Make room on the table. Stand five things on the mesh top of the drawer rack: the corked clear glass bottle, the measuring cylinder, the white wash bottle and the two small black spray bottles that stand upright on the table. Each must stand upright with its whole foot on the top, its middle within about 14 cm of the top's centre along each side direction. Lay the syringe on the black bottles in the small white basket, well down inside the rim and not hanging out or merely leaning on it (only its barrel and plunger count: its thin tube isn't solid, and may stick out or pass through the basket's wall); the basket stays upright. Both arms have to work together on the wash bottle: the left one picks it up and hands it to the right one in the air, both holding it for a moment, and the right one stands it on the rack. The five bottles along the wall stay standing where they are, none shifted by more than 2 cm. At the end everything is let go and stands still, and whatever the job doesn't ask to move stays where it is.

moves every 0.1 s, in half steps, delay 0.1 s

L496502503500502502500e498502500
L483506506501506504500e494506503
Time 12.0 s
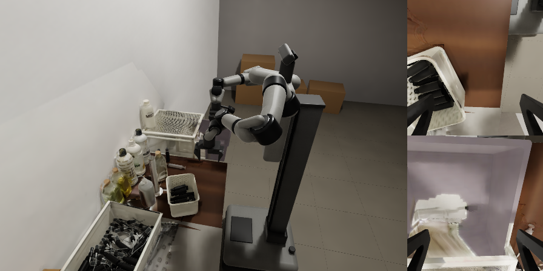C534 R517695564501600494484494402089e585639618 L506696479501600501599499484090e549609416

L464508515503512510500e487510506
L444514522504520514500e481514511
L434516531502526518500e474520516
L423518541503532524500e469524521
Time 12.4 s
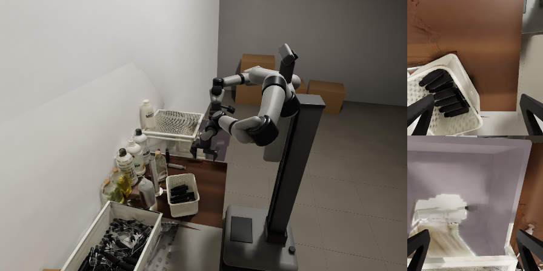C534 R517695564501600494484494402089e585639618 L498698483495600504596506473090e546611417

L418516552504538526500e465526525
L419520556501542524500e462528530
L424522565499548524500e459530536
L429524571497552525500e459532540
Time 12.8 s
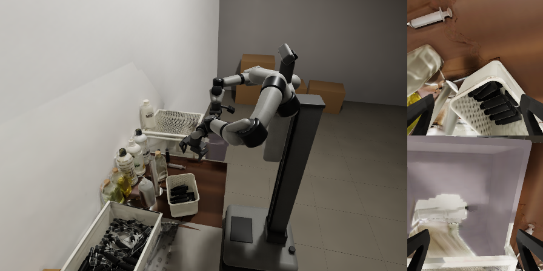C534 R517695564501600494484494402089e585639618 L484700492481598509585521452090e540616422

L439526571495554523500e460532544
L449530570493554519500e460530548
L459534570488556518500e461530552
L467536565486556516500e463528556
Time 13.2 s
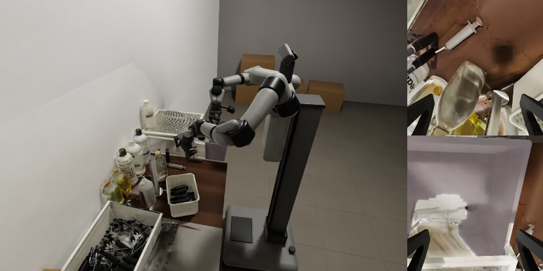C534 R517695564501600494484494402089e585639618 L469706508469594516552530420090e531622432

L478540560484556512500e467524555
L487542548481554509500e472522556
L494542541479550507500e475518554
L496542531478544505500e477516554
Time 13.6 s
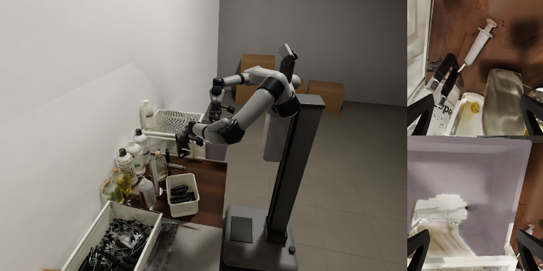C534 R517695564501600494484494402089e585639618 L464714519467593517514522403090e524627443

L499538522478540503500e483514549
L502536512480536501500e486512544
L501530506482530501500e489508538
L500524502484524500500e492506531
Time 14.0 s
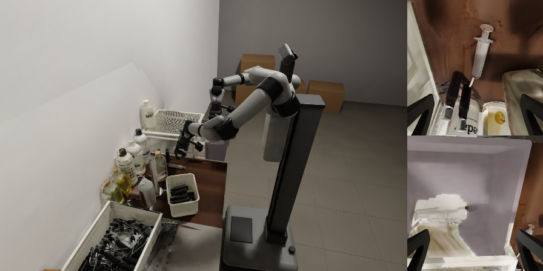C534 R517695564501600494484494402089e585639618 L464721524469594512486508401090e521630452

L502518500486518500500e495504523
L502512498492510499500e498502512
L501506494e499500504
L499504492
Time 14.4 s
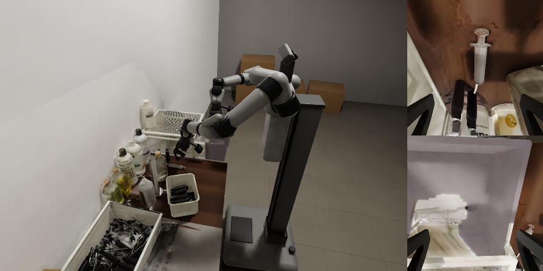C534 R517695564501600494484494402089e585639618 L465723525470595508476501403090e519631457

L499504492
L499504492
L501504492
L501504494
L499502496
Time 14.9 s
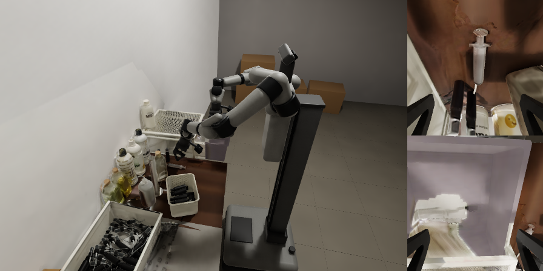C534 R517695564501600494484494402089e585639618 L465724524470595508475500403090e519630457

hold
hold
hold
hold
L490528501500500500460
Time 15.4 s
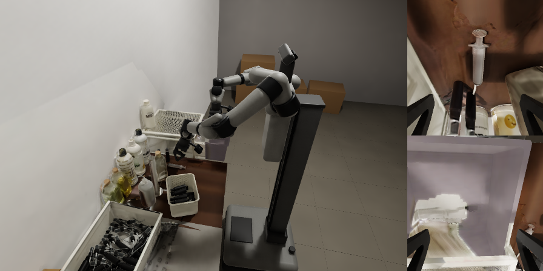C534 R517695564501600494484494402089e585639618 L464724524470595508475500403090e519631457

L480556501500500500460
L480574505502500500472
L494544513502500498493
L492540517
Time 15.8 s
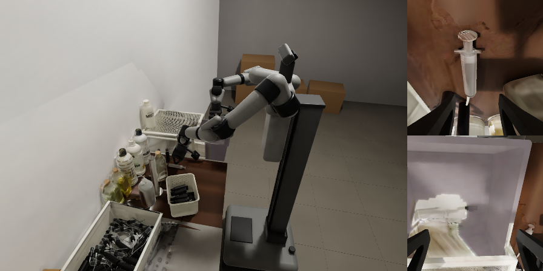C534 R517695564501600494484494402089e585639618 L460734522470595506475498403045e519636463

L480550517502502502500
L488540512
L506534513
L496526517
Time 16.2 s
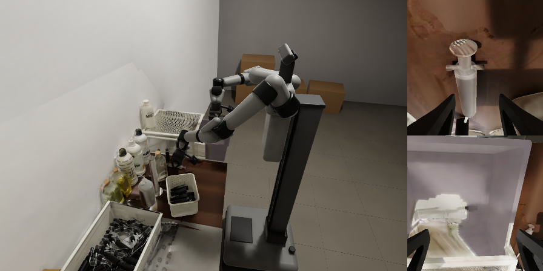C534 R517695564501600494484494402089e585639618 L458743523469595506474498403046e520641470

L491514511504498499460
L501504510502500498460
L505502507502500498470
L501500506502498500484
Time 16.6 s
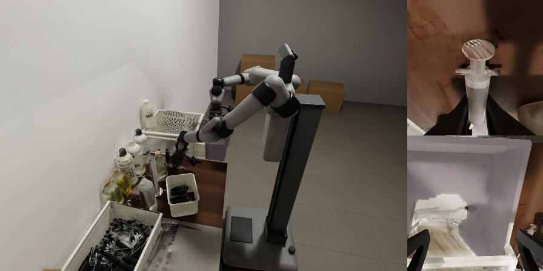C534 R517695564501600494484494402089e585639618 L456745524469595507474499404017e520643474

L501500504502498500484
L501500504502498500484
L504494501
L508486501
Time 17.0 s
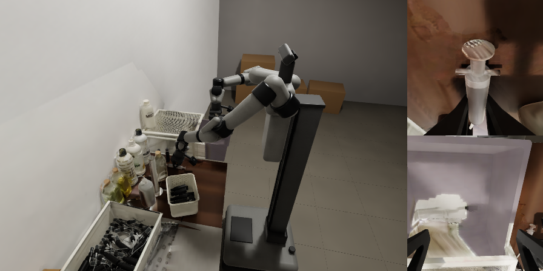C534 R517695564501600494484494402089e585639618 L457745525470595508474500403017e520642474

L510472497
L510464488
L510450484
L516446482
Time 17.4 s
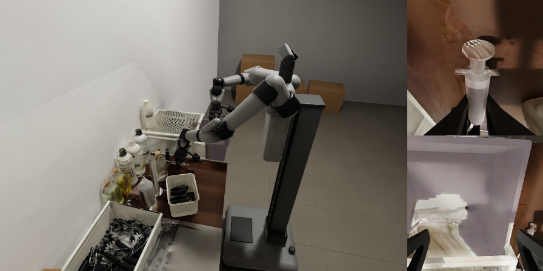C534 R517695564501600494484494402089e585639618 L461739526471595510474502404017e520640467

L521446479496484503490
L521444477496466503490
L525446478498462500490
L525448474498462500490
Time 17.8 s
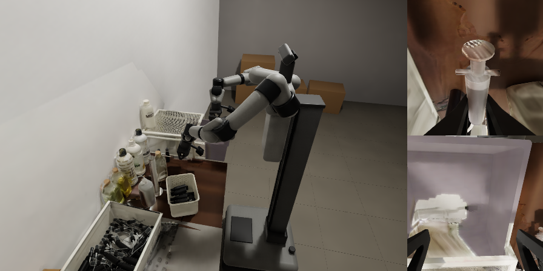C534 R517695564501600494484494402089e585639618 L466728524470595506488502401017e520634456

L524450470496462501490
L528450472498462500490
L530450470498460500490
L530452466498460500490
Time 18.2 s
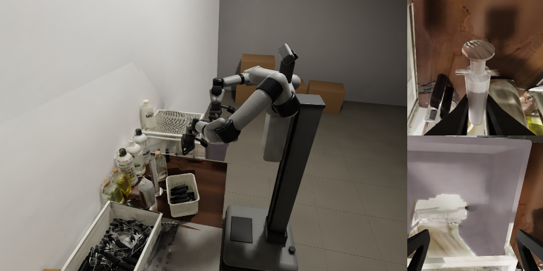C534 R517695564501600494484494402089e585639618 L472717521469595497515502401017e522630448

L529456460498462498490
L530458457498462498490
L527464450496460499490
L529470445498462498490
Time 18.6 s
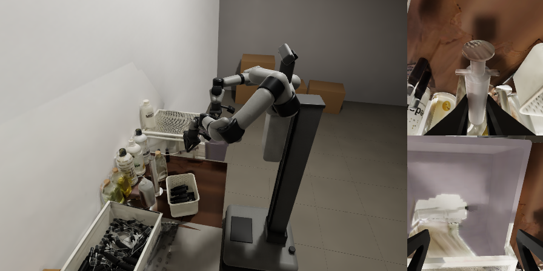C534 R517695564501600494484494402089e585639618 L477708514471595489542502409017e525626441

L524480438498462498490
L521490430498460498490
L514500429498460498490
L512508430498462498490
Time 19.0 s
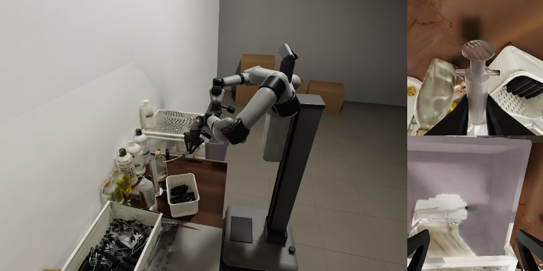C534 R517695564501600494484494402089e585639618 L480703503475595482565503424017e528623436

L507516432497462496490
L507524434499460496490
L501526435499460496490e505500493
L493524434498458498490e503500495
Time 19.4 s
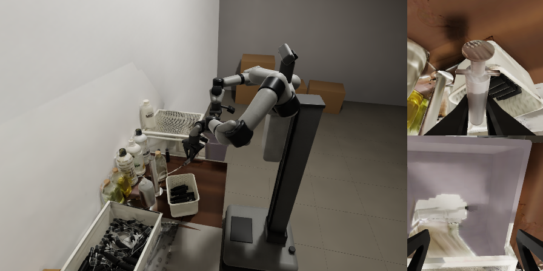C534 R517695564501600494484494402089e585639618 L482707490483595476583501444017e531624432

L483520436498460502490
L488524441500462500490
L485526437500460498490
L485524437500460498490
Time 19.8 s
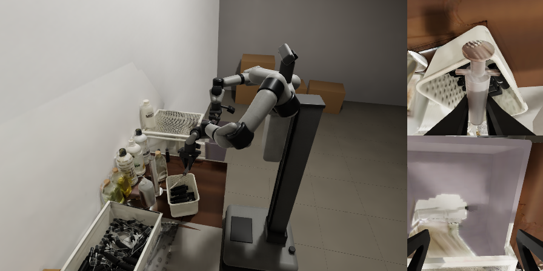C534 R517695564501600494484494402089e585639618 L479711478490595471595500469017e531625431

L484518442500460500490
L485516448500464500490
L489512461500476500490
L490506471500480500490
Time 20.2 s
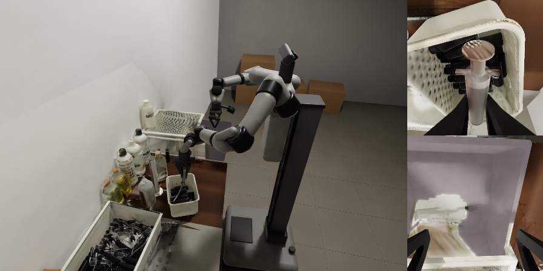C534 R517695564501600494484494402089e585639618 L475714468498595470600500493017e532629431

L492502473500478500490
L490500473500480500490
L494500483500486498490
L496502486500486498490
